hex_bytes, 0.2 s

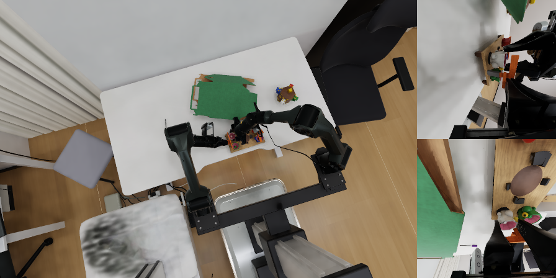R 138 1185 269, -33 93 -13, 30 -3 -95, 40. L 92 1173 228, 90 44 3, 44 -90 2, 0. Camera 1255, 0 98 21, 100 0 0

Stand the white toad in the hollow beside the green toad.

8087FF805800800800AA8800800800800800800FFF
